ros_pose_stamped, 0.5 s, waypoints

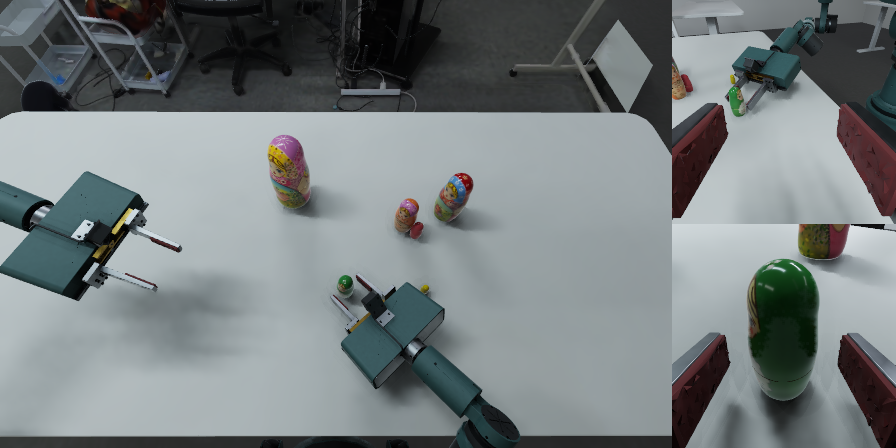R 517 -26 31, 71 62 -34, 66 -75 0, 51. L 508 237 183, -31 -92 -26, -95 32 0, 50. Base. Head 0 62. Camera 352 0 589, 47 0 -88, 0 -100 0
right_pose: {position: {x: 0.5166, y: -0.0261, z: 0.0314}, orientation: {x: -0.767, y: -0.287, z: -0.538, w: 0.201}}
right_gripper: {position: 0.0507}
left_pose: {position: {x: 0.5080, y: 0.2372, z: 0.1827}, orientation: {x: 0.464, y: -0.643, z: 0.354, w: 0.495}}
left_gripper: {position: 0.0504}
base: {forward: 0.0000, left: 0.0000, turn_left: 0.000}
head: {pan: 0.000, tilt: 1.081}

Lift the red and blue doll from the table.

right_pose: {position: {x: 0.4829, y: -0.0559, z: 0.0736}, orientation: {x: -0.767, y: -0.287, z: -0.538, w: 0.201}}
right_gripper: {position: 0.0501}
left_pose: {position: {x: 0.5080, y: 0.2372, z: 0.1827}, orientation: {x: 0.465, y: -0.643, z: 0.354, w: 0.495}}
left_gripper: {position: 0.0490}
base: {forward: 0.0000, left: 0.0000, turn_left: -0.001}
head: {pan: 0.000, tilt: 1.079}
